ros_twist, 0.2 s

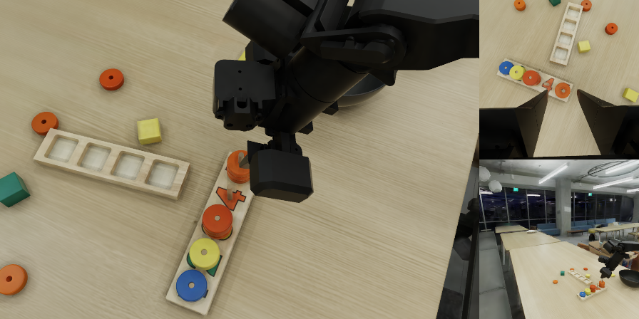R 471 -116 100, 45 5 -89, 11 -99 0, 48. Camera 456 129 549, 4 -44 -89, -100 -9 -1

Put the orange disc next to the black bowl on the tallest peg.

twist: {linear: {x: -0.031, y: 0.008, z: 0.059}, angular: {x: 0.00, y: 0.00, z: 0.00}}
gripper: {position: 0.048}
